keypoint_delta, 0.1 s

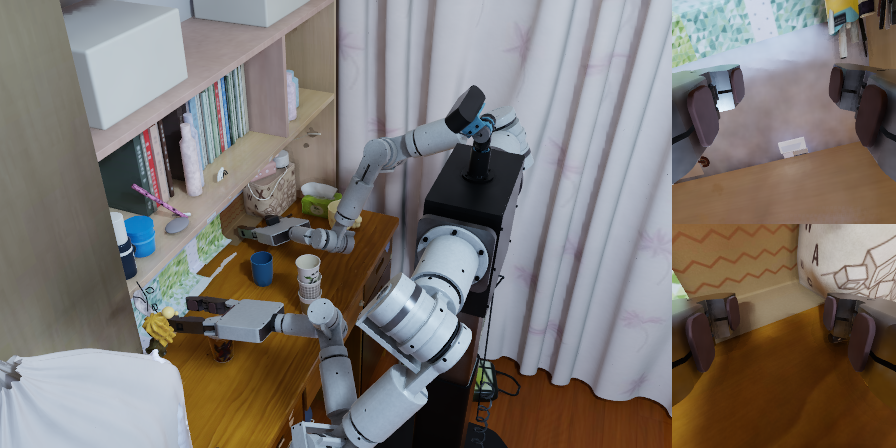R -300 1343 1956, -55 39 74, 81 4 58, 101. L -423 1167 1286, -94 15 31, -34 -27 -90, 101. Base. Camera 1369, 0 56 83, 100 0 0

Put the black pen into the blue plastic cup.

R510500489497500494493500499 L500500500502501504498499496 B500500500
